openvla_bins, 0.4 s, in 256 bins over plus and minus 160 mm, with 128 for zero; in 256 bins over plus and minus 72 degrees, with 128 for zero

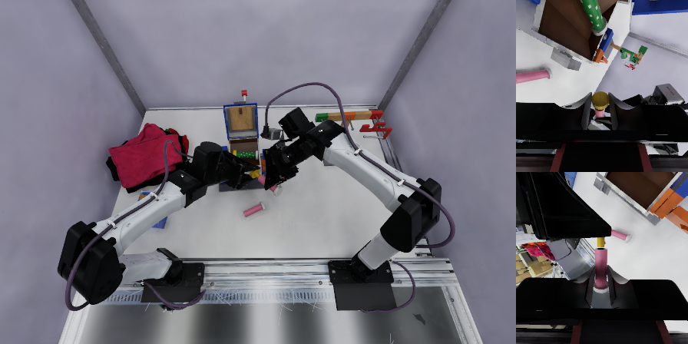R 36 35 729, -62 42 66, 66 -18 73, 23. L -16 -1 768, 62 -19 76, 29 -84 -45, 33. Camera 860, -2 -51 -86

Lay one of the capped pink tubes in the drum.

128 128 128 128 128 128 1 130 131 126 128 129 129 0
